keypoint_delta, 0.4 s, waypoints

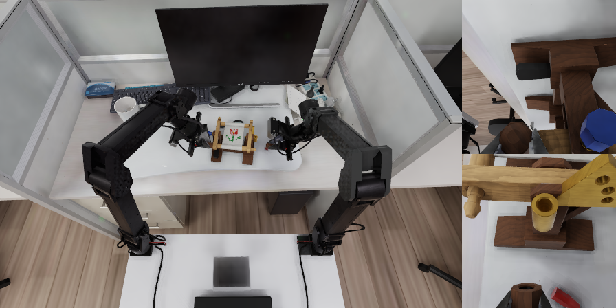R 137 754 466, -71 70 5, 7 -1 100, 19. L -89 727 455, 49 87 -5, 11 0 99, 20. Camera 833, -1 87 50, 100 1 0

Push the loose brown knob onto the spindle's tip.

R465466476531526512531527486 L500500500498500487501500512
